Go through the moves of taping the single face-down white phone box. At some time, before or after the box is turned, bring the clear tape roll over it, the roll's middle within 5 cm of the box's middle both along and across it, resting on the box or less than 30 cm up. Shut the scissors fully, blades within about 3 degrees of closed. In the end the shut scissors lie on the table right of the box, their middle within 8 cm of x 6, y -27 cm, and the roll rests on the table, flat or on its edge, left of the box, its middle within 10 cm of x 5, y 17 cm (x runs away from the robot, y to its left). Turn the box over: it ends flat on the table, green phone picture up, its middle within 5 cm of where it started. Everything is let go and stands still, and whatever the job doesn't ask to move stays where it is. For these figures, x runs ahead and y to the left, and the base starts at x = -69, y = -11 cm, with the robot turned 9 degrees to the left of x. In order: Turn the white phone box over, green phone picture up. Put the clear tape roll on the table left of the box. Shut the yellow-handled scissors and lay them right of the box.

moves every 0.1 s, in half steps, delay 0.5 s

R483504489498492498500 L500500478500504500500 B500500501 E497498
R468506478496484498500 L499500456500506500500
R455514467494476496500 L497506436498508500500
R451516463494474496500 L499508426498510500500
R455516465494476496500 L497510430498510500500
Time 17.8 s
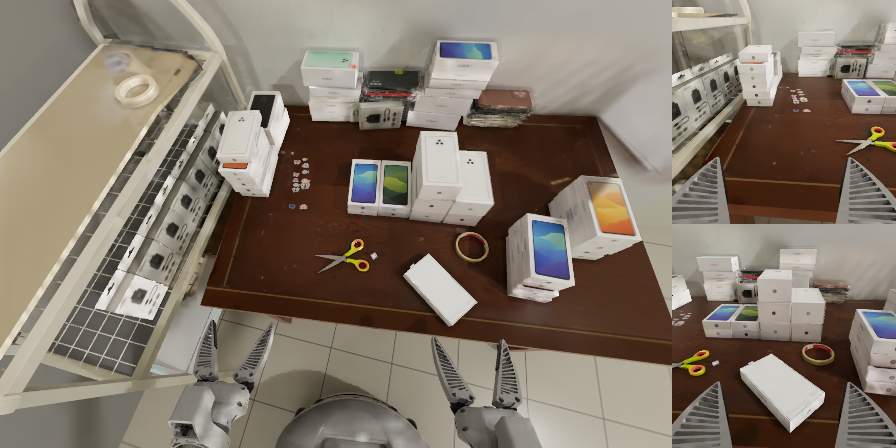C565 R558653254505541591600501494119e538636096 L441653263505541591600500495118e423636104 E500530

R453516465492474497500 L497510428498508500500
R447516462492472497500 L496508424500510500500
R457514465494476496500 L499510432500510500500
R451516461494474496500 L498510444498506500500
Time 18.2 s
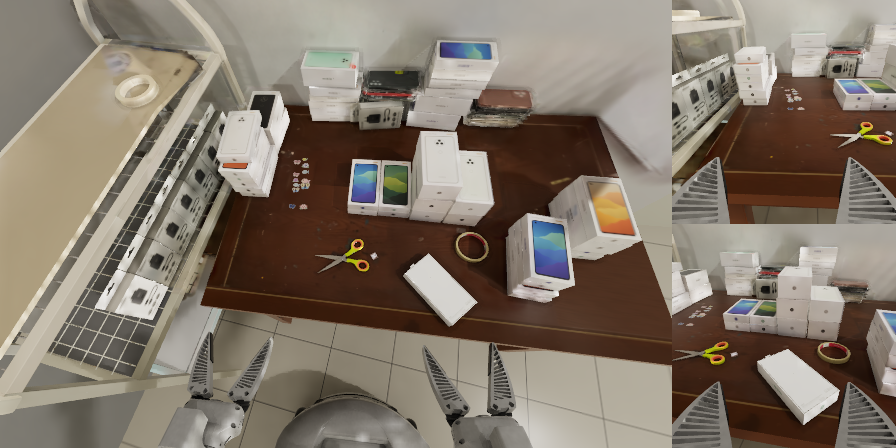C565 R551654250495542590600499506119e542637094 L441651254509541591600500490118e420639097 E500530

R443518456492470497500 L501506454498506500500
R457514465492476497500 L500506466
R459512467494476496500 L499506484
R445510462494472496500 L502504494
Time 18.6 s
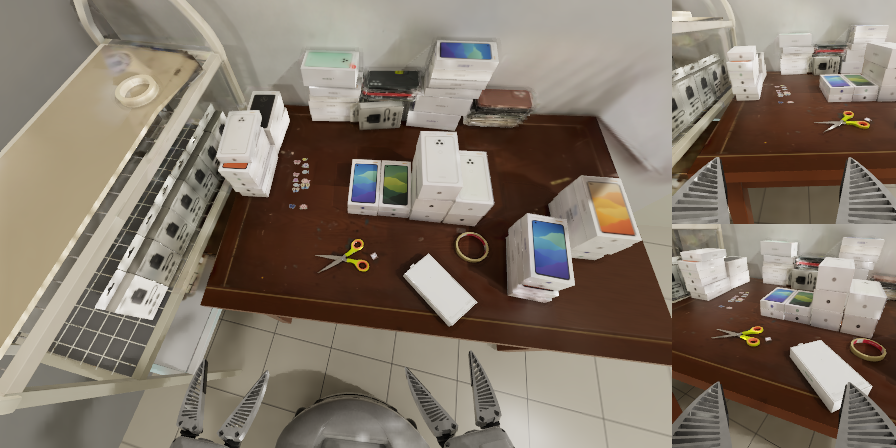C565 R541656244480547586597497524119e550638092 L441652240515541590599500484118e415642086 E500530

R458506471496478496500
R458502473496476496500
R443506464494470496500
R460504473496476496500
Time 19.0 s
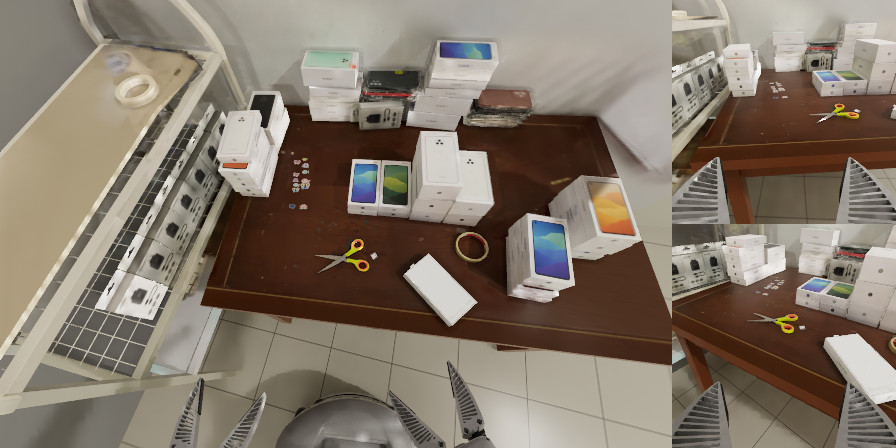C565 R531659236466552578591497542119e558638091 L441652233518541589598500481118e412642079 E500530

R460504473496476496500
R447508464494472496500
R460504473496478498500
R468500478496482498500
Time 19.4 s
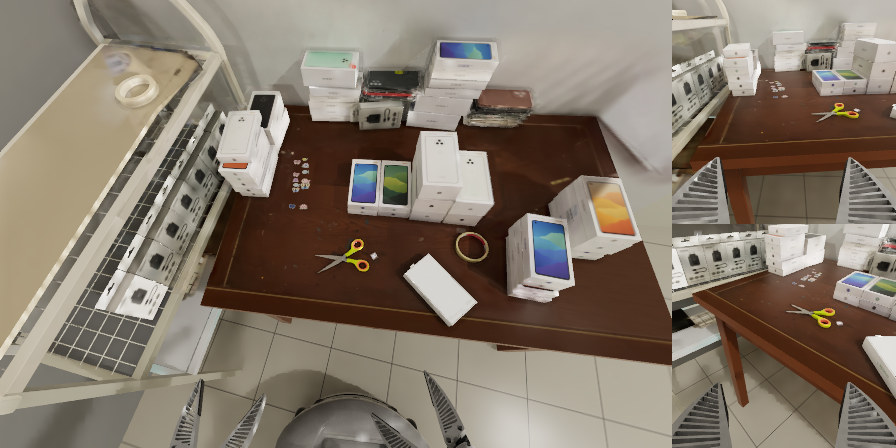C565 R521662229453556568582497558119e564636092 L441652233518541589598500481118e412642078 E500530

R464504477496480498500
R468500480498482498500
R475500486498486498500
R479500487498490498500
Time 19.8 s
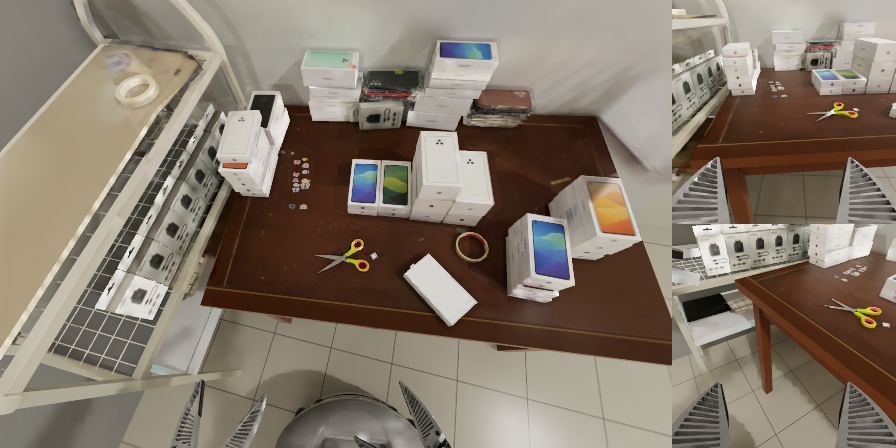C565 R511664222444560557570498571119e569633095 L441653232518541589598500480118e412642078 E500530

R483498489498492500500
R485500491498492500500
R485500491500492500500
R485498493500492500500
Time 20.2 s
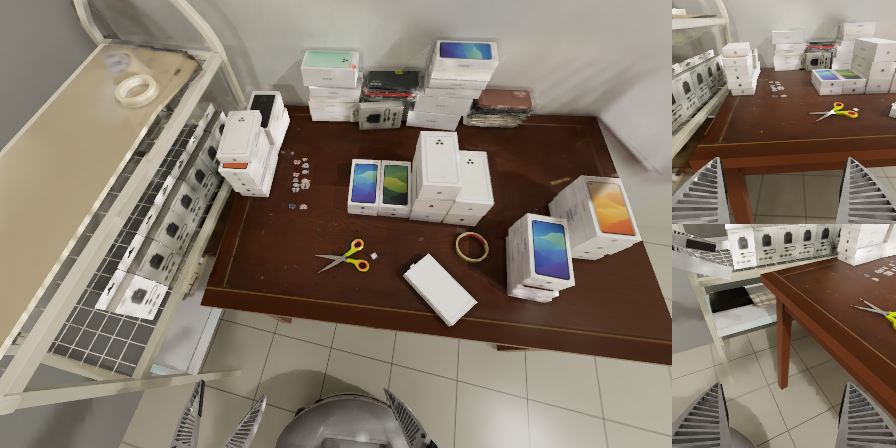C565 R505665218438562548561499580119e571631098 L441653232518541589598500480118e412642078 E500530

R485500491498492500500
R487500493498494500500
R492498495
R494498496
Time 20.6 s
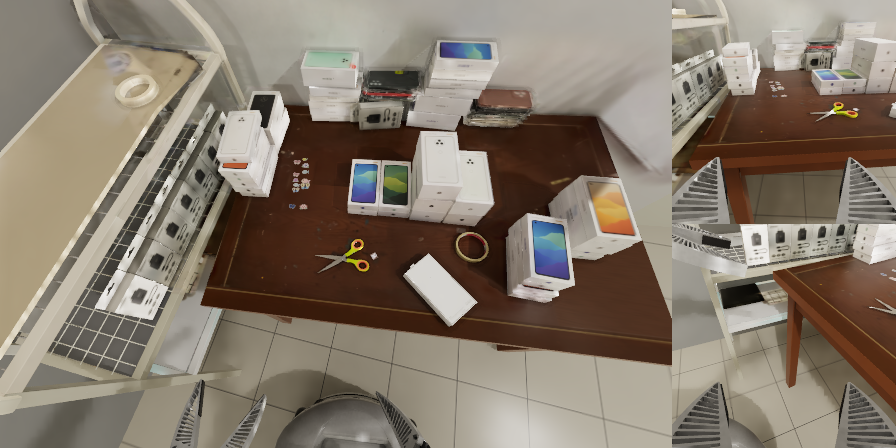C565 R502666216436563544556500583119e572629100 L441653232518541589598500480118e412642078 E500530

R496500498
R496500498
R494498496
R496498498
